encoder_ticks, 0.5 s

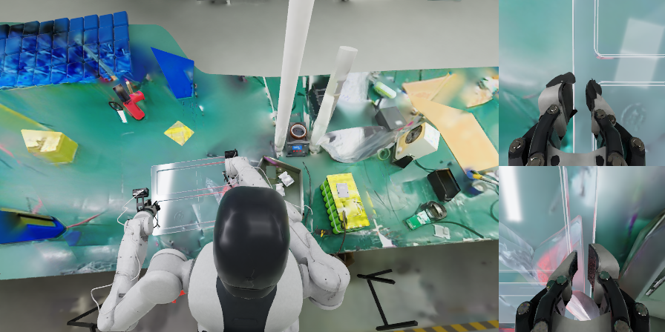R joints -29 -108 42 -37 -59 31 75, 502 84 73, 20 8 -98, 21 -98 -3, 12. L joints 121 -51 -112 -112 44 9 -41, 330 501 90, 63 16 -76, 21 -98 -3, 13. Camera 2 -17 1330, 41 2 -91, 4 -100 -1
1722,823,2525,1627,1372,2403,2897,12,3424,1464,772,777,2552,2148,1585,13

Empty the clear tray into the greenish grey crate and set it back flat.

1701,816,2480,1656,1410,2414,2860,0,3434,1453,793,826,2557,2119,1618,0
